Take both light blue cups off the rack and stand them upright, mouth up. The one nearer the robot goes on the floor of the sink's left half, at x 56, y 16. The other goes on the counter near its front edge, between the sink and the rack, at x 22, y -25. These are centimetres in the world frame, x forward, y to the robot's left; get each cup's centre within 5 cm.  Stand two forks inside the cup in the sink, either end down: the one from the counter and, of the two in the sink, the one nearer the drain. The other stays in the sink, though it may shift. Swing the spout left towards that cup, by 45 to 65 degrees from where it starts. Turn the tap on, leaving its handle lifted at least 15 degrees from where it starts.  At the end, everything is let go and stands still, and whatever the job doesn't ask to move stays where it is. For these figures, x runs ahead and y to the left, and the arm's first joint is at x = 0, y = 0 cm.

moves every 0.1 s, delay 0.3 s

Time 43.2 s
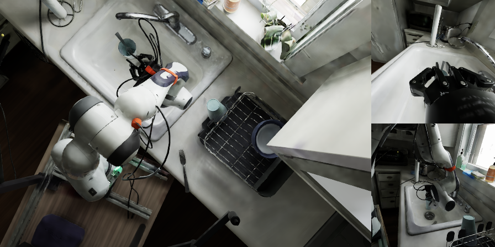C588 R439837325424529557554481582028e442717244

R536483415506461479500
R539486416506460479500
R541487416506459479500
R542487415506459479500
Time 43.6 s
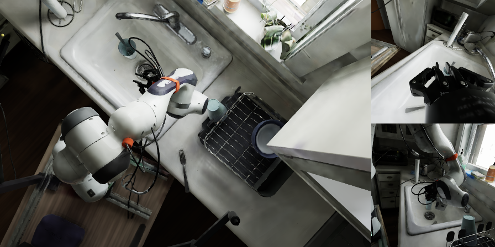C588 R448830300416543532519469593028e438711235

R543486415506459479500
R543487414507458479500
R543488414507458480500
R541497414506457480500
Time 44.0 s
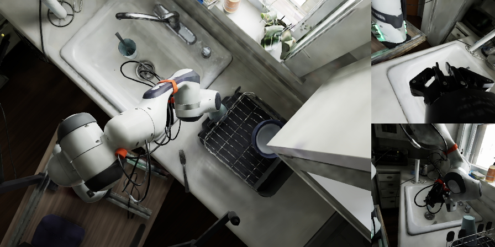C588 R460828276421561502474464590028e434708231

R540507414506456479500
R537517414506454480500
R534522415506453480500
R533525416506453481500
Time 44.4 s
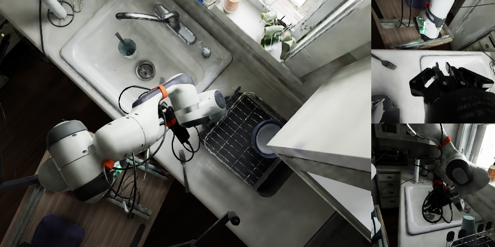C588 R474826253439576476434468568028e428705225

R532525418506453481500
R531525424506457483500
R530525431506461485500
R527525443505469488500
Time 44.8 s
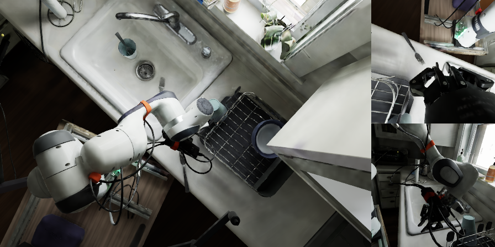C588 R486835229471586459406482530028e420702218

R526526452504474490500
R522521466502481493500
R518517476501485495500
R513511486500490498500
